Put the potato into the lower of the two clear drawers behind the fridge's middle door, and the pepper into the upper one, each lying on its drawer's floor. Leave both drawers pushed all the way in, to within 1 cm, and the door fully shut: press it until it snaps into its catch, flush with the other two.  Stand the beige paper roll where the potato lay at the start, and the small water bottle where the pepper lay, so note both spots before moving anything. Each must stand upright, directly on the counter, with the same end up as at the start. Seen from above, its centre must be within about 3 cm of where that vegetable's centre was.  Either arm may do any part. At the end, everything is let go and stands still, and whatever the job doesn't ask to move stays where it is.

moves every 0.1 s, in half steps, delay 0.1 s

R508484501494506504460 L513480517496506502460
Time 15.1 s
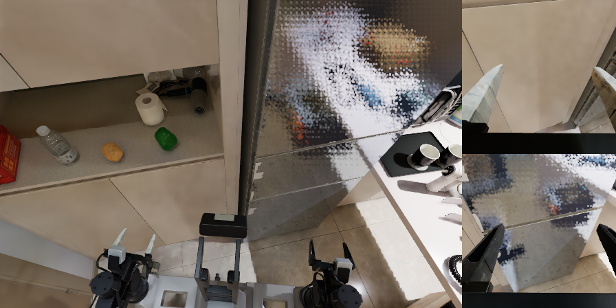C555 R581709306509509599600500491101 L422709312516511598599499484101

R514472503489510511460 L524460533490514505460
R523450509483518515460 L525454547488514507460
R527442512479520517460 L529456550488516505464
R533436518479524517460 L526464557488512505476
R527436522479522515460 L520464561490508505490
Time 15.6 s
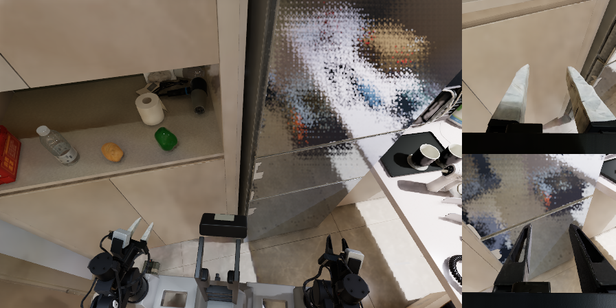C555 R586700307521521596597510477033 L428699320529517594596502471039

R528440528479522515476 L534470558492514502500
R530440532479524515493 L567474548492534501500
R519444541479516513500 L573478546492538501500
R513446547479516511500 L557482549494528500500
R507452554479514511500 L557486545494526500500
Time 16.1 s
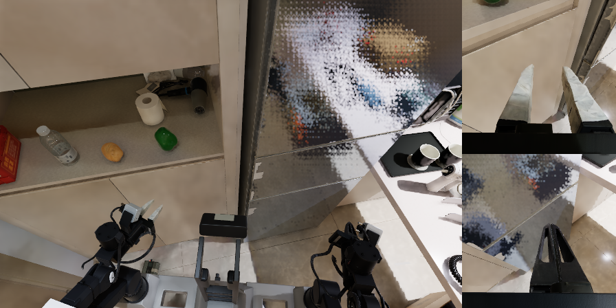C555 R593685314535540585588517455000 L438692333544523587589503455034

R484456567479500509500 L561488542494526500500
R492460569480508507500 L567490540496526500500
R490466567482506505500 L567492540496526500500
R484472567482506503500 L569498538496526500500
R482476569484508503500 L569498538498526500500
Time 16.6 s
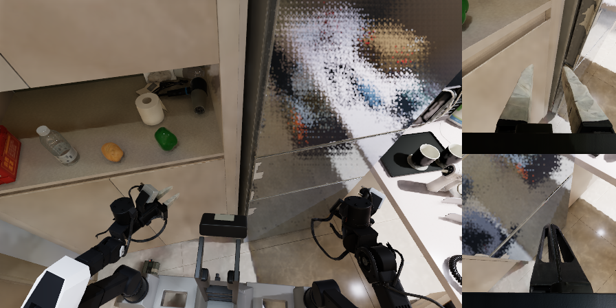C555 R592676329538555575582516446000 L453689343561526575578502437034

R472482572484506501500 L570504534498526500500
R470486570486506497500 L570506534496524500500
R464492568486504495500 L572508532496522500500
R462498567488504495500 L572508532498522500500
R460502561490502495500 L572512528498522500500
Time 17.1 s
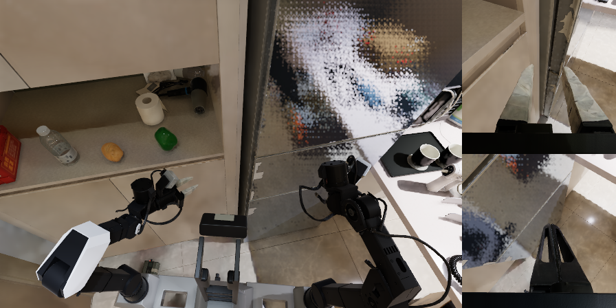C555 R587671345544562565578510438000 L469690352574527561564501423034

R459504555492502495500 L572516528498520500500
R465506542494500494500 L572520526498520500500
R470506532494500494500 L574520525498520498500
R477506521 L572524524498518498500
R481504517 L571526522500518500500
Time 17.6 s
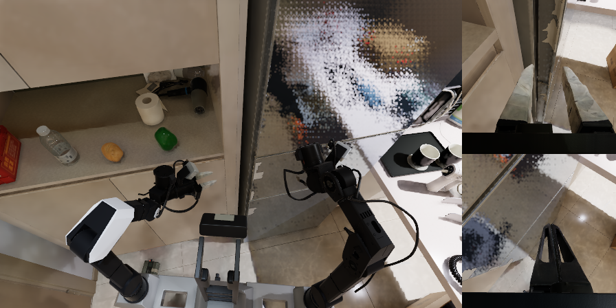C555 R579672355548564560577503436000 L485694359583527548550500414034

R485504511498500498500 L571530520500518500500
R489502509 L571530520500518500500
R489502509 L565532516500516500500
R490502507498500498500 L555528513498514498500
R492502502 L545524507498512498500
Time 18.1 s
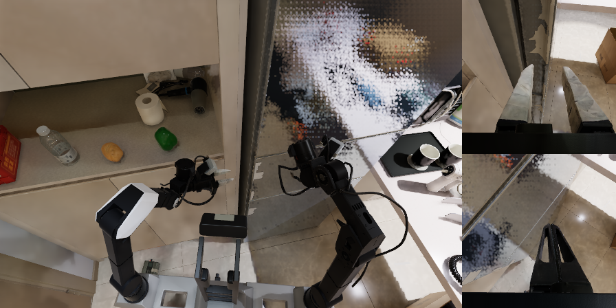C555 R577673358549564559576502435000 L500701364589527537538501408034

R494502500 L528512504500506500500
R496502500 L524510500500504500500
L524508498500506500500
L524512500500506500500
R496500500 L520512499
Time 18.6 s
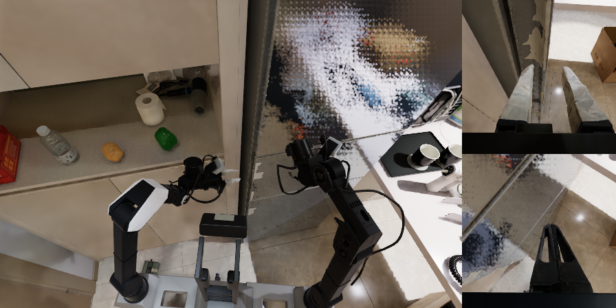C555 R576673359549564559576501435000 L506704366591526532533501406034

L518510499498504500500
L518506499500506498500
L518508499
R498500500500500498500 L518510499
L514506495
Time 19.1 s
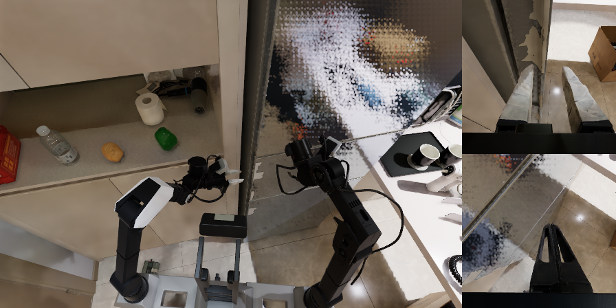C555 R575673359549564559576501435000 L509706367592526530531500405034

L508500496
L504498496
L504500496
L504500496
hold
hold
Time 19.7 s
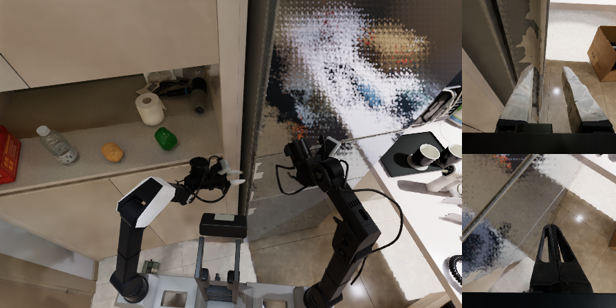C555 R575673359550564559576501435000 L510707366592526529530501405034

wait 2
L525502512500504500500
L550504525
L554510525
L545512515500504502500
L533508510
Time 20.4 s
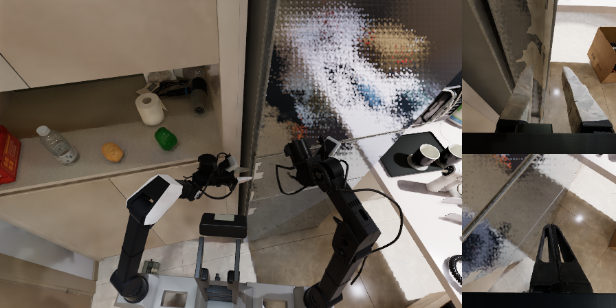C555 R575673359550564559576500435000 L518707370593526527528501404034

L525502508
L518502507
L514504505
L506504502
L502504500
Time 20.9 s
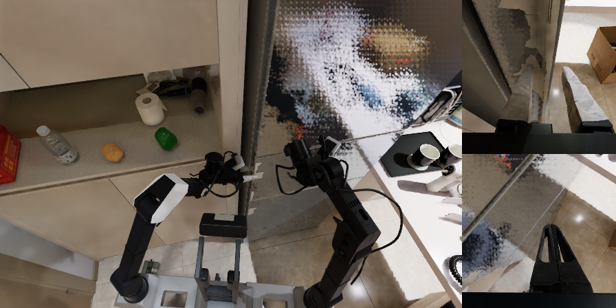C555 R575673359550564559576500435000 L523708372593526527527501404034

L502502500498500500466
L502502500498500500466
L502502498498502500480
L502502500500500500492
L503502492500498500492
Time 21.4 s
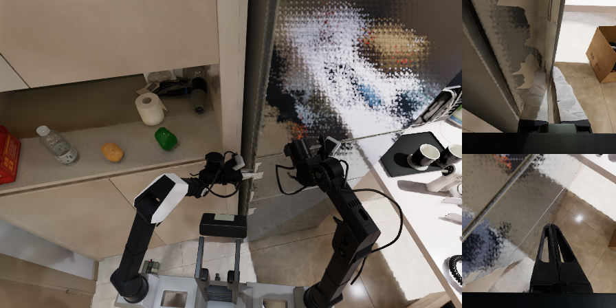C555 R575673359550564559576500435000 L523708371593526526527501404009

L507502482500496500492
L512500467500494500492
L517498451500496500491
L524500430498500500491
L532502410496504500490
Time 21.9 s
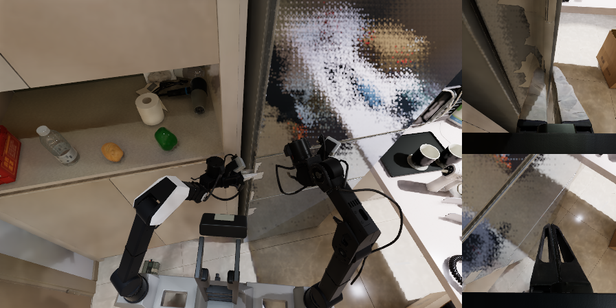C555 R575673359550564559576500435000 L523708371589525537537503407011

L539502393496506498490
L543500387496506498490
L542498401498502500491
L534500428500494500491
L532500434500494500492
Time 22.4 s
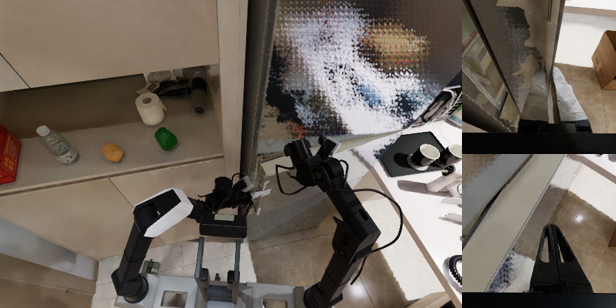C555 R575673359550564559576500435000 L530708351588527539540501408009

L536500434500494498492
L538500433500494498492
L538500433500494498492
L540500435500494498492
L540500437500494500492
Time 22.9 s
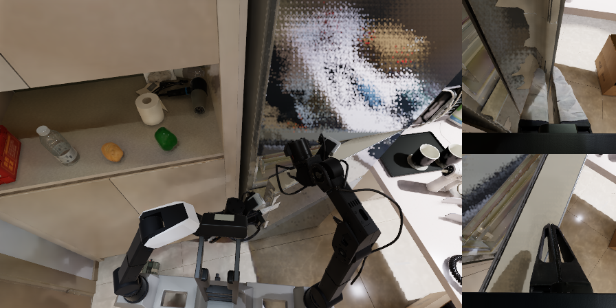C555 R575673359550564559576500435000 L538709336584527547548501412009

L542500439500494500492
L542500441500494500492
L543500445500496498492
L539500451500498498492
L534500460500500498492
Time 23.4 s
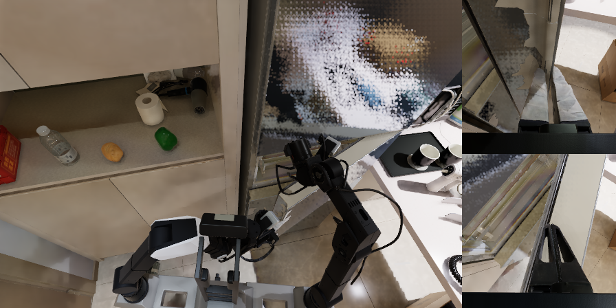C555 R575673359550564559576500435000 L545709325580527554556501417009

L523498477
L519500481500502500492
L519500481
L519498481500502498492
L517498483500502498492
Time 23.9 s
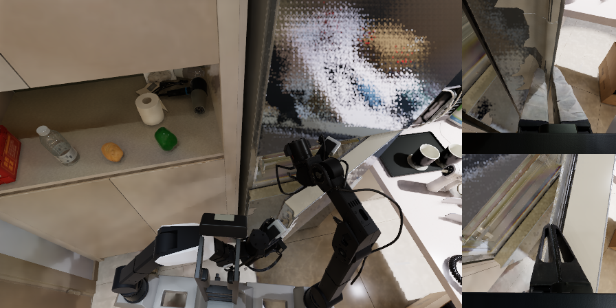C555 R575673359550564559576500435000 L550709318578526557559501419009

L517498485
L515498485500502500492
L515500485
L513498487
L509498491
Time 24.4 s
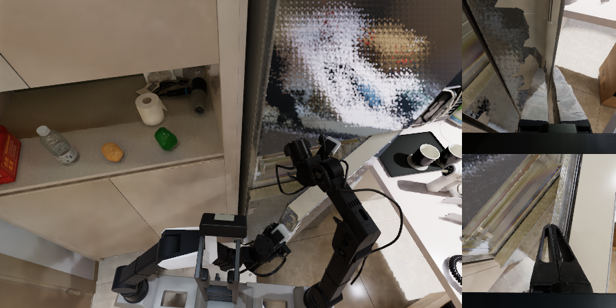C555 R575673359550564559576500435000 L553709315577526558560501420009

L508500494
L506500496
L506500496
L506498496
L506498496
L506500496
hold
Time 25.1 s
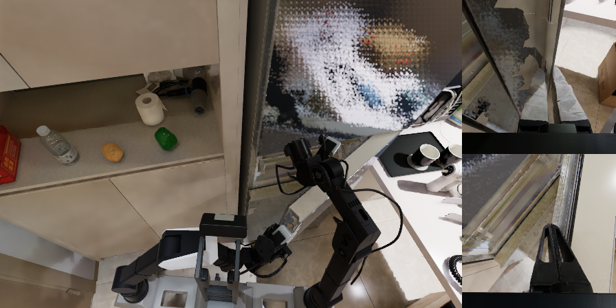C555 R575673359550564559576500435000 L553709314578526557559501419009

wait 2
R500524502496502504500 L502498500500500500522
R500546502491504509500 L502498500500500500522
R500562502487506509500 L474492494500498500517
R502562502487506509500 L447484485
R504556498488504507500 L431476482500494500500
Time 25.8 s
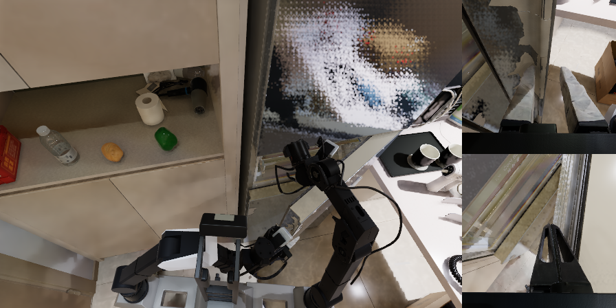C555 R575679359548568555575501434000 L554709312579526555557500418029

R509548491490506507500 L427472481500492498500
R519528477492504506500 L423476493500490500540
R526512466494502504500 L420480505500490500540
R530500462 L425480513500490498540
R533498456500500502500 L425480519498486500528
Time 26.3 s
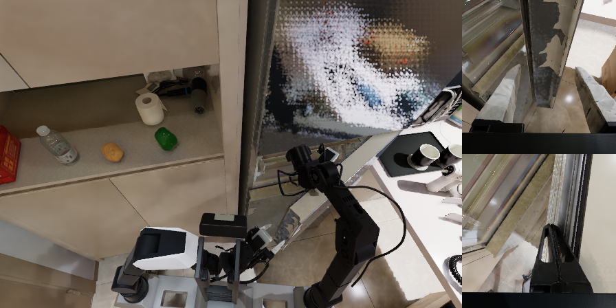C555 R577689357545575548573499432000 L537703311575526560562501422062

R541500447496498502500 L423482525498484500516
R541498449 L428480527500484500505
R547498447500498500500 L428484533500482500500
R551500443 L426484537498480500500
R552498441502498500500 L426484539498480500500
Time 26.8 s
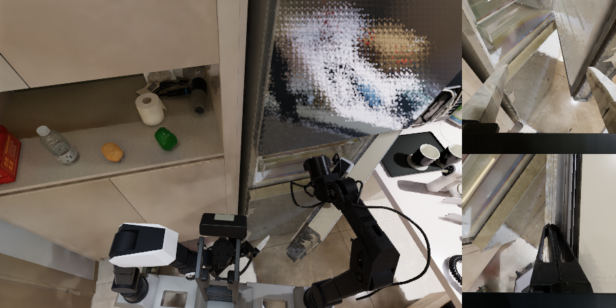C555 R586689345543576548575499434000 L520699316568525569571501430090

R554498442 L426482539498480502500
R559500444504504500500 L426486539498478502500
R559500444504508500500 L428486537498478502500
R561500448504510500500 L426486535496476502500
R563498450504510500500 L422484535496474502500
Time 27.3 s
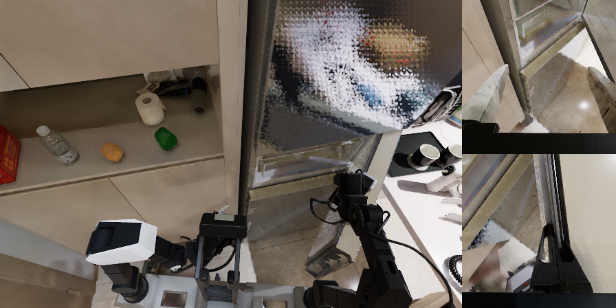C555 R599689332543576549576500434000 L504695324556527578582501442090

R563498452504512500500 L426484535498476502500
R565500454504514500500 L426484533496474502500
R569500456504514500500 L422486533496472502500
R569500458506514500500 L426482531496474502500
R574500459508520499500 L426480533496472500500
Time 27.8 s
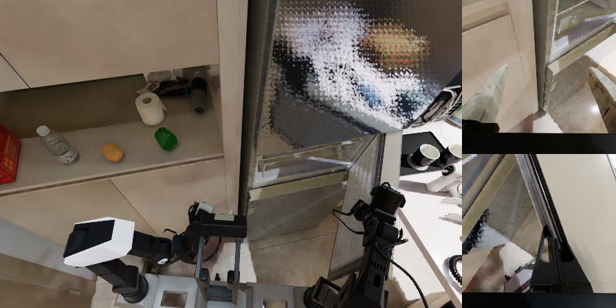C555 R614689323545575549572502430000 L487692331538532587591501459090

R574500461510522499500 L422482531496470500500
R572502465510520499500 L424482529496470500500
R574504469510522501500 L424480529496470500500
R576506471510524501500 L424480529496470500500
R574504473510524499500 L424480529496470500500
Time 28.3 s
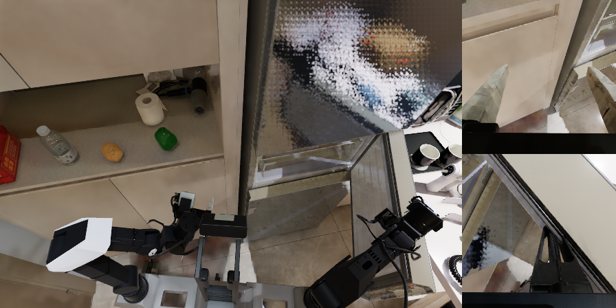C555 R631687315553570548560509421000 L471689338517536592598501481090

R573504475512524499500 L426482527496470502500
R573504479514526499500 L424480527496468502500
R573506483514526501500 L424480527496468500500
R569506486514524501500 L424480527496468500500
R565504490514520501500 L422480527496468500500
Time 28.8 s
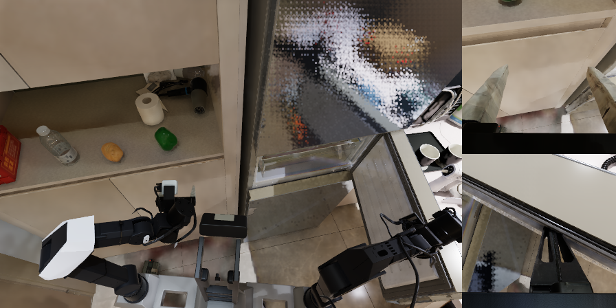C555 R648687311563564544543518411000 L454685344495541591600501505090

R560502492514518501500 L421480525496468500500
R554502495512516501500 L421478525496466498500
R550500497512514501500 L423478525496466498500
R544498497510514501500 L424480527496466498500
R540498497510514501500 L423482525496466500500
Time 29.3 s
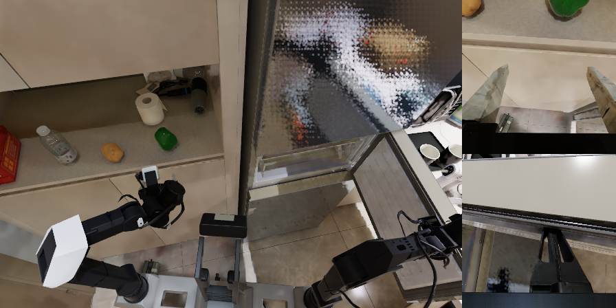C555 R661688309568561541529529409000 L437681351473545585595500530090

R534498500508510501500 L423482525498466500500
R530500498506508502500 L426482527498468498500
R502500500510508505500 L424484527498468498500
R476498502514510507500 L424484527496468500500
R453502515510504505500 L429488524496470500500
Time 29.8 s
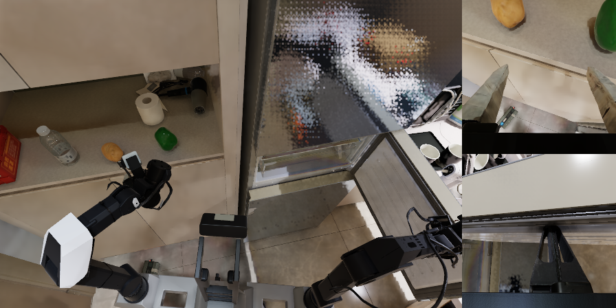C555 R666689310569560540521537409000 L422677357455548576586499551090

R438502528506498502500 L437490524498474500500
R441512542508492501500 L447494519498480500500
R447516549510488501500 L457498515500484500500
R453524555510486505500 L467500510500488500500
R460528559510486505500 L473502510500492502500
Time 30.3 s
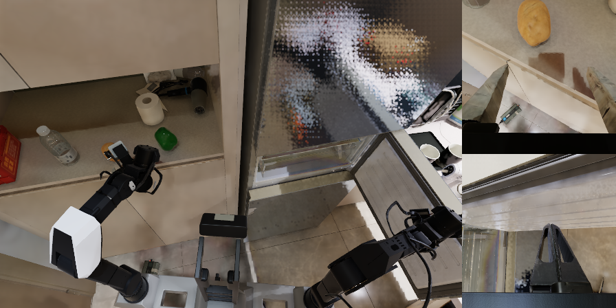C555 R654691318566559547521546414000 L409676363443550565575500566090

R464530562512484507533 L478502507500494502500
R466534564515482509533 L480502503500494500500
R470532560515484509524 L484502503498494500500
R470536560513486511506 L486500503498494502500
R468538562513484511500 L486500501
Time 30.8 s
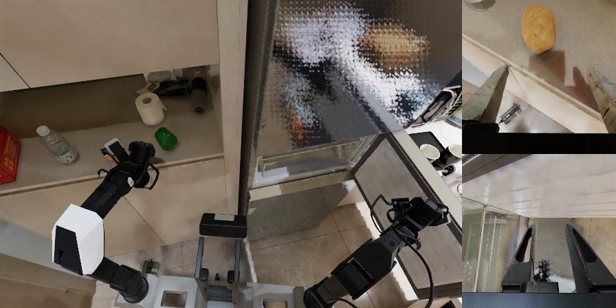C555 R646696333556555562527558423033 L406676365441550563573500568090

R470536562513484511500 L486500499
R470536560513484513500 L490500499
R468536562515484515500 L494500496
R468534558513486513500 L496500496
R466536558513486515500 L496500496
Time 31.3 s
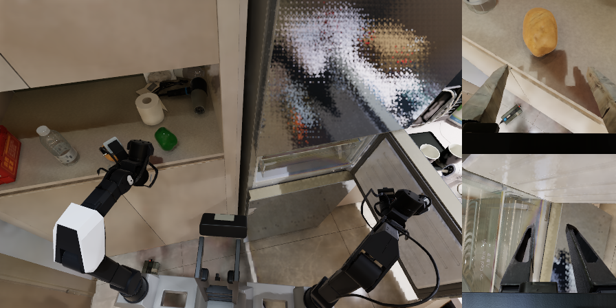C555 R639703348542551575530570435034 L405676366441550563573500569090

R464536562515484515500 L496500496
R468536558513486515500 L496500496
R465538556511486517500 L496500496
R464536560513484517500
R466536558513484517500
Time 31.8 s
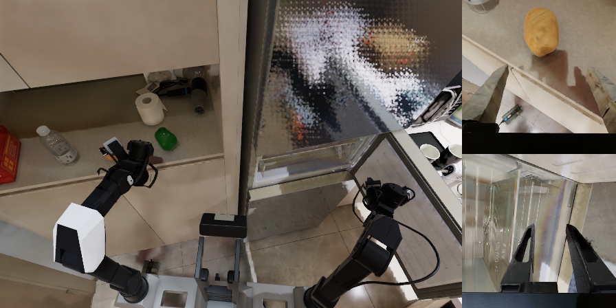C555 R632710363527545585527581448034 L404676366440551562572501569090

R465538556513484517500
R466538558513482519500
R469534548511484515500
R473534548511484515500
R469530556515482517500
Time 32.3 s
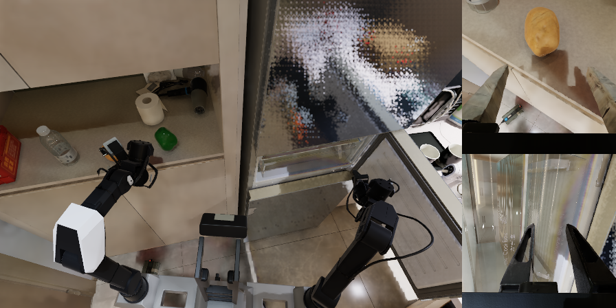C555 R625717375510539592520589460034 L404676366440550562572501569090

R473528552513484515500
R473532552511484515500
R473526556511484515500
R475524554511484515500
R482520537507488512500
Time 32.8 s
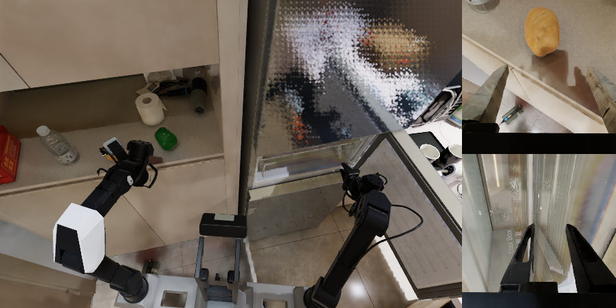C555 R618723388493528596512595473034 L404676366440550562572501569090

R488512531506492506500
R488506531504494504500
R488502531504494504500
R490504525504496504500
R493506518
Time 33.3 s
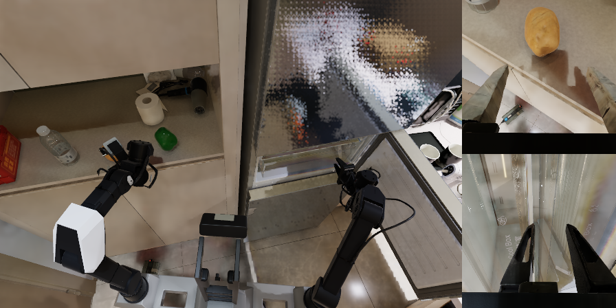C555 R615726396484523596507597478034 L404676366440550562572501569090

R493504514502498502500
R495502514502496502500
R495500516
R495502516502498502500
R493502510
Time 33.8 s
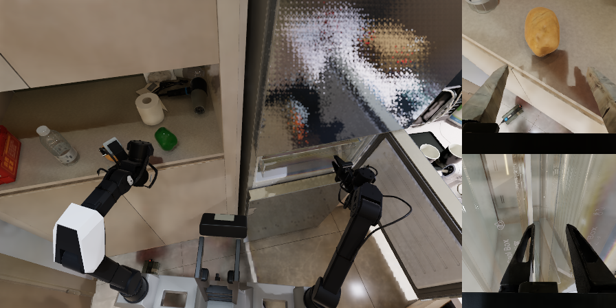C555 R613727400482521596505598480034 L404676366440550562572501569090

R496502504
hold
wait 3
R495506522 L483510515502498500500
R491514543 L468522530
R485520547 L456530537500496498500
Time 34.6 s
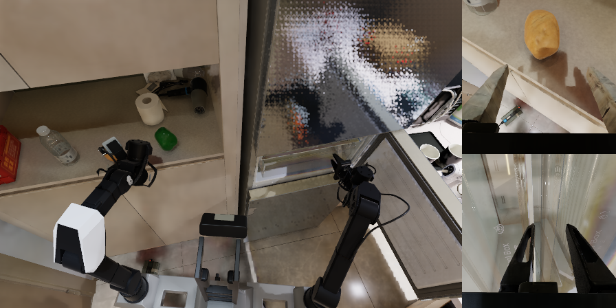C555 R613727404482520596505598481034 L402677367440549563572500569090

R488520539 L456534537
R494514526 L456534539498496500500
R497508518 L456534539
R497508514 L458536539
R497508516 L458536539
